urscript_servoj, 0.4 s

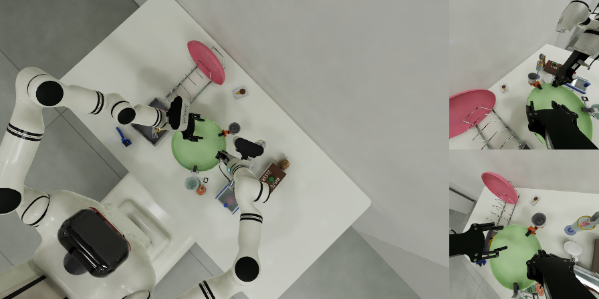R joints 68 86 27 51 116 -50 -177, 432 -66 122, 10 42 -90, 36 -86 -36, 4. L joints -84 -71 11 -87 12 1 57, 434 56 168, 37 -48 -80, -79 -62 0, 55. Camera 368 -105 1354, 6 4 -100, 68 -73 1
servoj([1.1931, 1.4955, 0.4688, 0.8883, 2.0176, -0.8737, -3.0958]) # right
rq_move(241) # right
servoj([-1.4644, -1.2348, 0.1865, -1.5220, 0.2091, 0.0256, 0.9870]) # left
rq_move(45) # left

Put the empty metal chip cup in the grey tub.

rq_move(255) # right
servoj([-1.6178, -1.3890, 0.2752, -1.3904, 0.0677, 0.0803, 0.8473]) # left
rq_move(44) # left
